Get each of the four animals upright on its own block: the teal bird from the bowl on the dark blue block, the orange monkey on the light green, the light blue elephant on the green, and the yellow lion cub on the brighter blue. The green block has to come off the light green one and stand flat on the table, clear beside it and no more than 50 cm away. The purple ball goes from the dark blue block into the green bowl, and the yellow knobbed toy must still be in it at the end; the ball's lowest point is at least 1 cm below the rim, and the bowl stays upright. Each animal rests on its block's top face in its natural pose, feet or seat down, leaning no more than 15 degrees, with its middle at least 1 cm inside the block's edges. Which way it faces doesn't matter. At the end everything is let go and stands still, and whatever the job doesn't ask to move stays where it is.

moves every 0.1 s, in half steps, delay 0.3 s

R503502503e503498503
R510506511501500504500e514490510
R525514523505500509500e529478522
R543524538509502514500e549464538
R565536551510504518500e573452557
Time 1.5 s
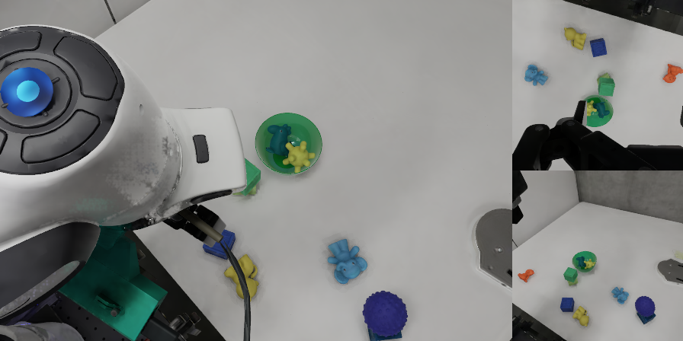C569 R476633286497599516416489553088e381583208

R585548561512504521500e596444574
R604562567512506523500e618440594
R624578569511510526500e637442611
R642598565509514525500e651450627
R656618557505518521500e664464640
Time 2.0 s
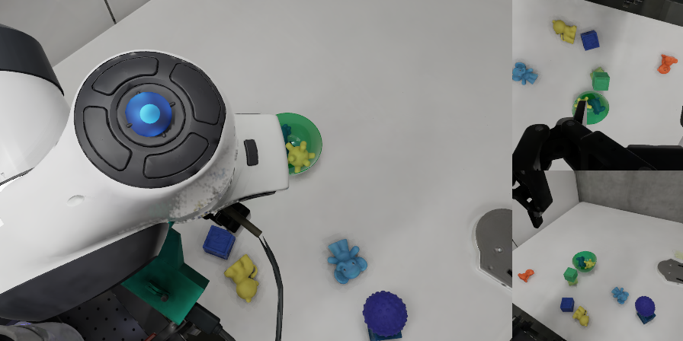C569 R483640292490597522419479555088e389578214

R668638545502520518500e670482652
R675656527498524513500e673502660
R680674506494526508500e674524662
R681688483489526504500e671546660
R677696461485526501500e665568656
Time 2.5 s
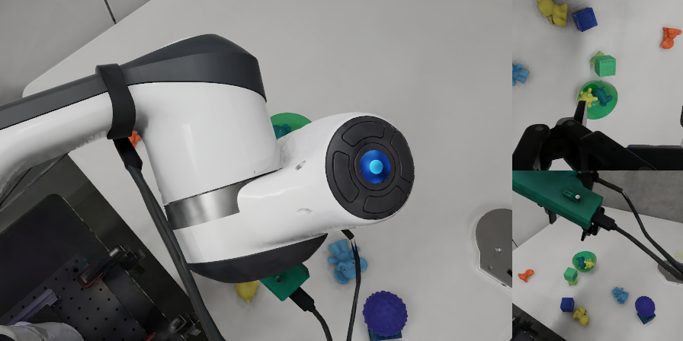C569 R506660301480593530431465563088e412571233

R672696440480524497500e654586654
R661690422473522490500e640602646
R651682411470518487500e624614635
R636668403469514483500e608620621
R622650400469510483500e593622607
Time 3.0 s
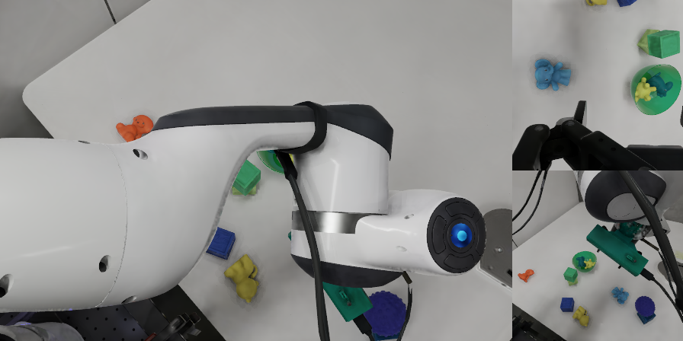C569 R535695295483595528446468578088e440578259

R607628401469506483500e579618591
R595606407471504485500e563610575
R580582421476500485500e549598561
R565560439481498488500e536580547
R549536459486498490500e522556533
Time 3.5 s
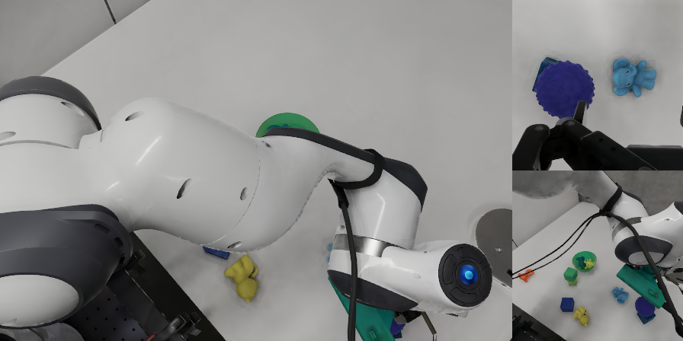C569 R554725276493599511453487587088e457596277

R536516481491498493500e514536521
R526502495496496495500
R520494502
R517492500
R515494499
